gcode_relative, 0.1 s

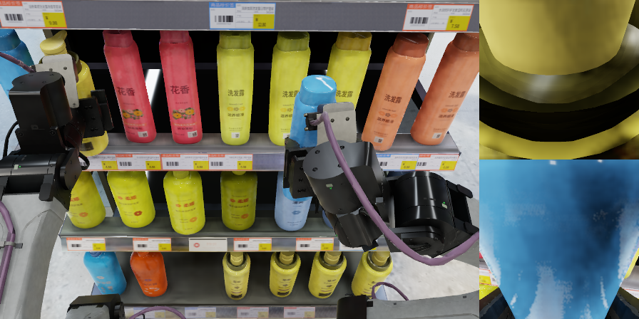R 181 -118 406, 96 17 -20, 17 -98 -1, 58. L 290 277 401, 94 22 -24, 23 -97 0, 74. Camera -247 -8 810, 69 -1 -72, 0 -100 1

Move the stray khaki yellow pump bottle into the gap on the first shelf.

T1 G91 G1 X0.0 Y0.0 Z0.0 A0.0 B0.0 C0.0 S17.1
T2 G91 G1 X-13.8 Y-0.8 Z4.6 A0.0 B-0.5 C0.7 S34.4
